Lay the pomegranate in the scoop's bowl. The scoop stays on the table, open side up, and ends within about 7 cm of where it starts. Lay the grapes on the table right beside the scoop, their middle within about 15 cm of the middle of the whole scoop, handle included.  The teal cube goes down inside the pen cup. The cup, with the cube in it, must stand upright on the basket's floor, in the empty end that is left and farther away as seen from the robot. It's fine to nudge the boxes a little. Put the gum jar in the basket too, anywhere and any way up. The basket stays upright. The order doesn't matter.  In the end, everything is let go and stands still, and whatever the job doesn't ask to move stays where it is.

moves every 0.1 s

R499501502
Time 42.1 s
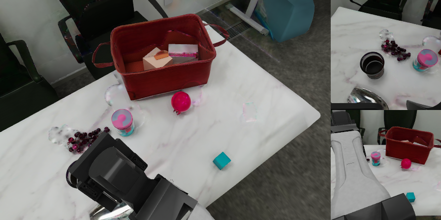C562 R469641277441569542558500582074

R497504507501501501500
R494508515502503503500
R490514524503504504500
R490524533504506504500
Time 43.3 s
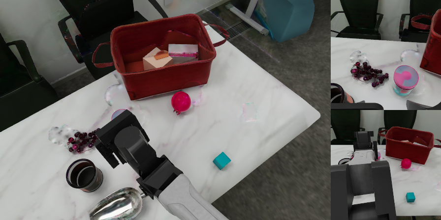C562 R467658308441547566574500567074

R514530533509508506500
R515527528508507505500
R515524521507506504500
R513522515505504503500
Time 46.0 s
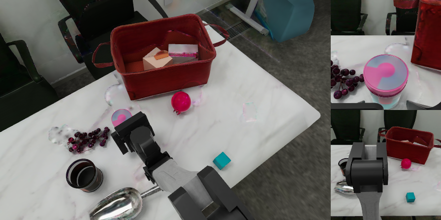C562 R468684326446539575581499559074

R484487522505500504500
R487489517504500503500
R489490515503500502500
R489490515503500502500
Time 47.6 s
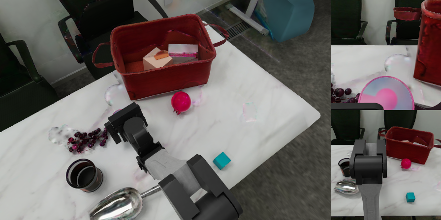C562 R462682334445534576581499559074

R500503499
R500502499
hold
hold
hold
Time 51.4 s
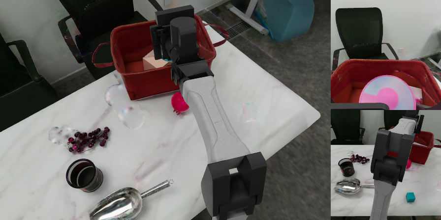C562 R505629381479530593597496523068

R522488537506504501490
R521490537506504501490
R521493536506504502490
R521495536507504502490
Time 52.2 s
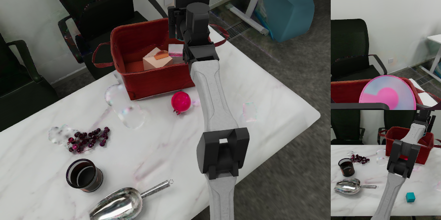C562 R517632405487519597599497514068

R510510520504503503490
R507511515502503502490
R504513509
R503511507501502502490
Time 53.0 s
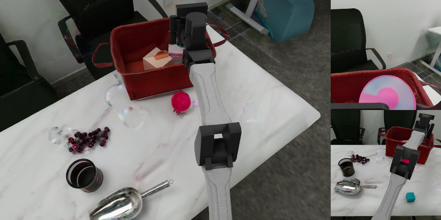C562 R519647411488525596599499512068

R503519507499502501490
R503513506500502501490
R503502505
R503500505502502501490
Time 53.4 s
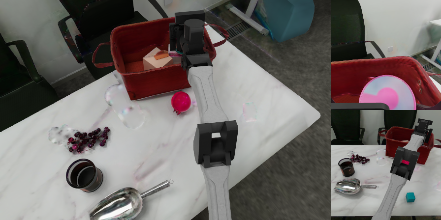C562 R519656411489529595599499512068

R503501505
R503501504502502501490
R503504504
R503507504501502501490
R503509504
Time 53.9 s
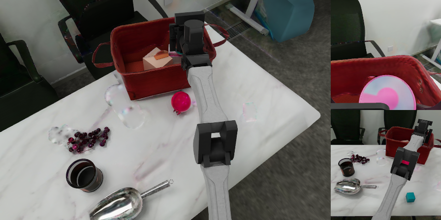C562 R519657412489530595599499512068

R503509504500502500490
R503510504
R503509505
R503505504501502500490
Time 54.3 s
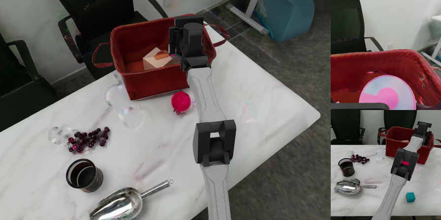C562 R518661412489532594599499512068

R503500504
R503497504
R503497504
R503497503
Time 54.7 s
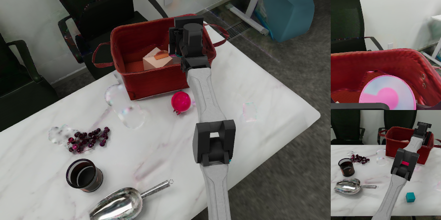C562 R518661412489532594599499512068

R503497503
R503497503
R502497503
R502497502
R502497502
R502497502
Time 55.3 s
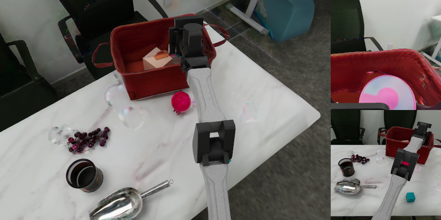C562 R519661412489531594599499512068

R502497502
R502498501
R501498501
hold
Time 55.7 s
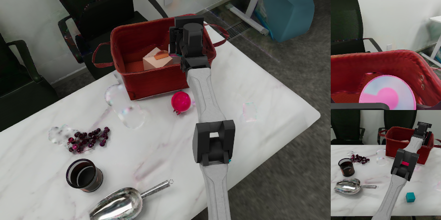C562 R519661413490531595599499511068

hold
hold
hold
hold
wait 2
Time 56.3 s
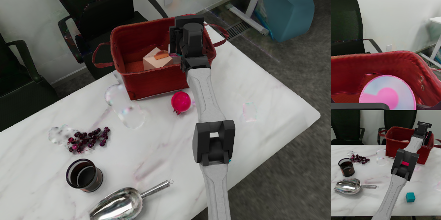C562 R519661413490530595599499511068

R500501499499499501514
R500501499499499501507
R500501499499499500507
hold
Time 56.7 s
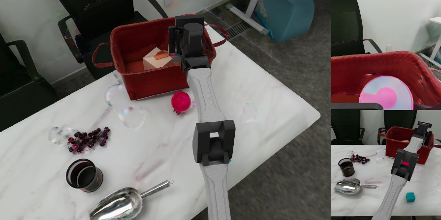C562 R519660413490530595599499510074

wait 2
R500502499
R500490498501500500500
R499478497503500500500
R499469494504500500500
R500461491505500500500
R500457486505500500500
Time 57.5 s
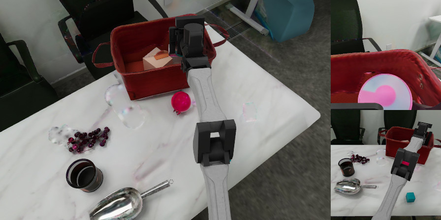C562 R520661412490531595599499510074

R501451483506500501500
R501444482508500501500
R501441482509500501500
R502440479508502502500
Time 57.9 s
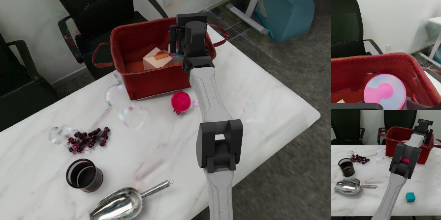C562 R520653407490530595599499510074

R503442476506505503500
R505450468501509505500
R507457461497512506500
R509471453493514507500
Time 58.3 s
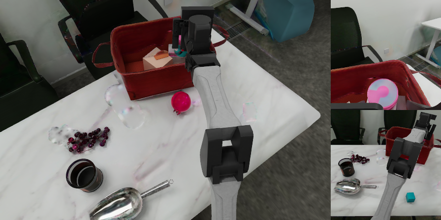C562 R522642400495528596600504504074

R510483447488515507500
R511495444486515506500
R510501444485514505500
R508507442484514505500
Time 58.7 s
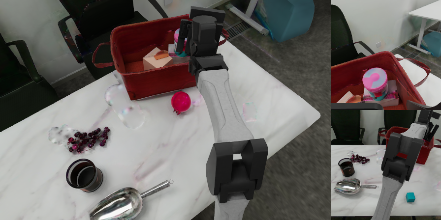C562 R527639387506538592599510490074

R506508441484513505500
R506509441485513505500
R506509440485512505500
R507510441486512505500
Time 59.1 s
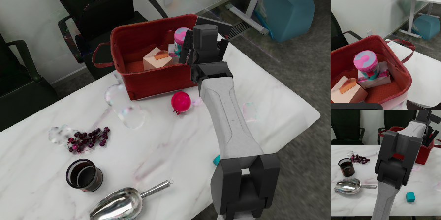C562 R530642373513550585597513478074

R507511441486512504500
R507513441486512504500
R508514441486512504500
R508515441486512504500
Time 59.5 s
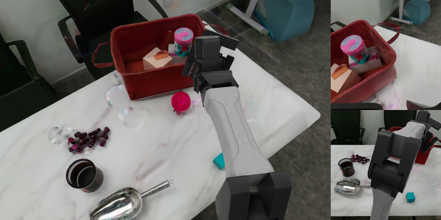C562 R533646359519561577593514466074

R509515440486512504500
R510515441487512503500
R510516440487512503500
R510516441487512503500
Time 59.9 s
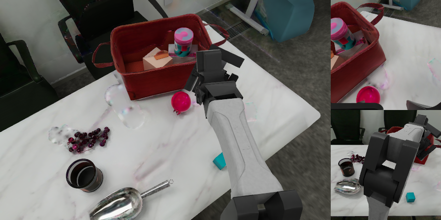C562 R534652345523570568589514456074

R510516441487512503500
R511516441487513503500
R513517441487513503500
R515517441487513503500
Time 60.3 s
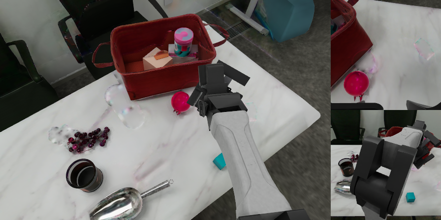C562 R537657332526578557583512446074

R515517441487513503500
R514518441487513503500
R512518441487512503500
R511519442487512503500
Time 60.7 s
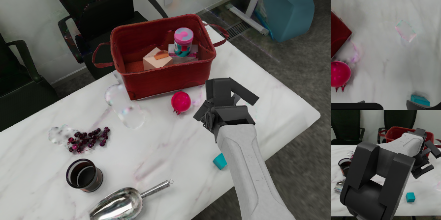C562 R541662318529585545576509435074

R511519445488511503500
R507513458490508502500
R506512462491507502500
R504510467492507503500
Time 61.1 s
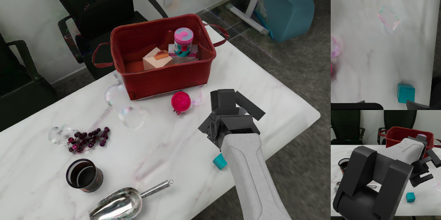C562 R544667309530588536570505428074

R504511466493506503500
R503511468493506503500
R501509471494504503500
R500508475494504503500
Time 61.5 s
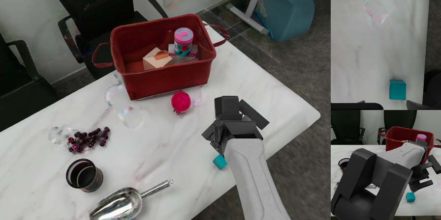C562 R546670304531590529565502424074

R499507477495503503500
R499507477495503503500
R499507477495502503500
R499507478495503503500
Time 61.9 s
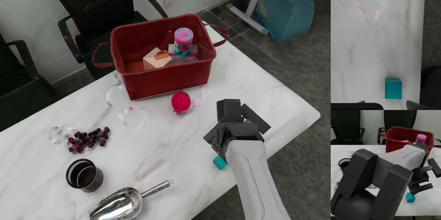C562 R547672301531591526563501422074

R498505480496502503500
R497503482496501502500
R496502483497501502500
R496501484497500502500
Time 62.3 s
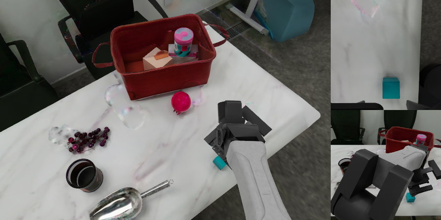C562 R548673300531592525562500421074

R496501485497500502500
R496500485497500502500
R497500485497500501500
R497500487
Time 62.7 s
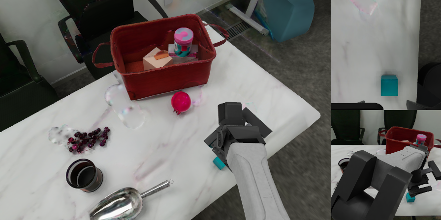C562 R547673298530592523562500421074

R498501491
R498501496
R499501499
hold
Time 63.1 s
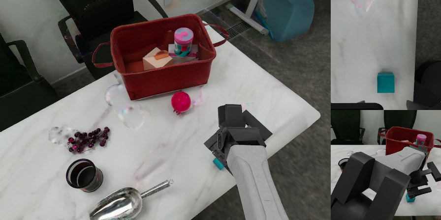C562 R547673296530593522561499421074

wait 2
R504510503
R507518505
R508521507
R510519512
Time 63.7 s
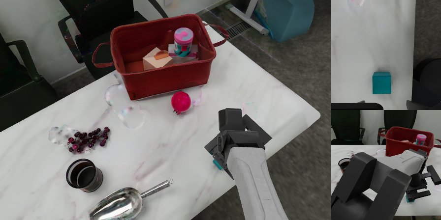C562 R548677294530594519560497420074

R510518516503498499500
R509517516503497499500
R507514514503497499500
R506512514503497499500
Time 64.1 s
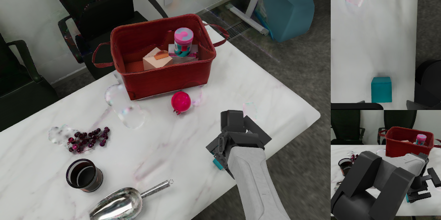C562 R549681295530593520560498420074

R506512513502497499500
R506513513
R507514511
R507514511
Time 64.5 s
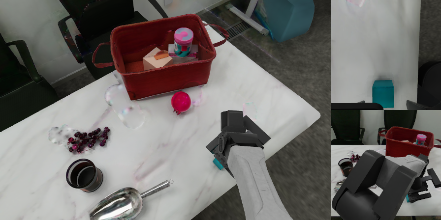C562 R550683297530593521561498421074

R506511510
R505509510
R504507509
R504506508
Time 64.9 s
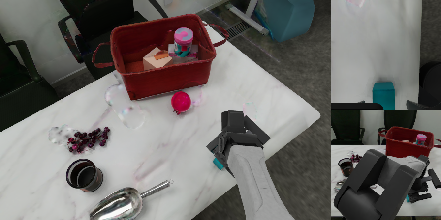C562 R551684297530593521561499421074

R504507507
R504507507
R503506506
R502503504
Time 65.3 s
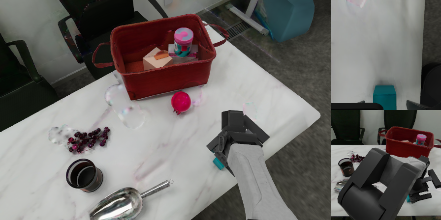C562 R551685299530593522562498421074

R501500503
hold
hold
hold
hold
